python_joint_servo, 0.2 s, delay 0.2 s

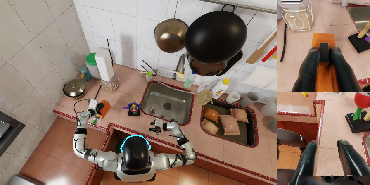R joints -16 -69 11 -18 46 24 57, 248 -109 127, 22 82 -53, 97 -25 1, 28. L joints -55 78 -41 20 -71 30 -34, 394 252 180, 76 -41 -50, -47 -88 1, 12. Camera -105 -2 1131, 54 -2 -84, -1 -100 2
right.servo_j([-0.273, -1.206, 0.197, -0.317, 0.797, 0.419, 0.998])
right.gripper.move(0.028)
left.servo_j([-0.958, 1.367, -0.715, 0.353, -1.244, 0.521, -0.590])
left.gripper.move(0.012)

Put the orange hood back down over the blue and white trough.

left.servo_j([-1.007, 1.326, -0.743, 0.572, -1.136, 0.458, -0.769])
left.gripper.move(0.000)
